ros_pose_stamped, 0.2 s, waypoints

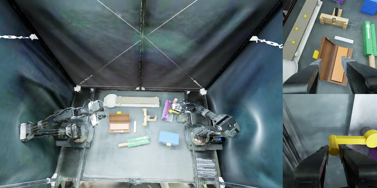R 201 -330 71, -1 0 -100, 19 98 0, 14. L 93 226 301, 26 -71 -65, -94 -34 -1, 30. Camera -218 -1 1239, 44 -1 -90, 2 -100 2
right_pose: {position: {x: 0.2010, y: -0.3299, z: 0.0708}, orientation: {x: -0.096, y: -0.995, z: 0.001, w: 0.003}}
right_gripper: {position: 0.0141}
left_pose: {position: {x: 0.0931, y: 0.2263, z: 0.3009}, orientation: {x: 0.742, y: -0.525, z: 0.344, w: 0.237}}
left_gripper: {position: 0.0301}

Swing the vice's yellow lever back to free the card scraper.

right_pose: {position: {x: 0.2080, y: -0.3290, z: 0.0713}, orientation: {x: -0.026, y: -1.000, z: 0.001, w: 0.003}}
right_gripper: {position: 0.0000}
left_pose: {position: {x: 0.0931, y: 0.2264, z: 0.3010}, orientation: {x: 0.742, y: -0.524, z: 0.343, w: 0.237}}
left_gripper: {position: 0.0296}
